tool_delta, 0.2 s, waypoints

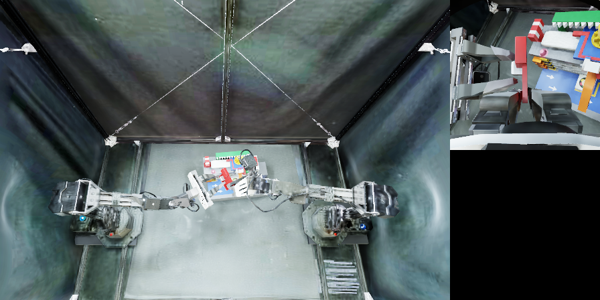R 50 976 317, -66 69 29, 73 50 47, 5. L 11 969 337, 82 27 51, 50 12 -86, 29. Camera 1219, 3 90 43, 100 -3 0

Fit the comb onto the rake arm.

R500500500502500500495 L508498473500500500499
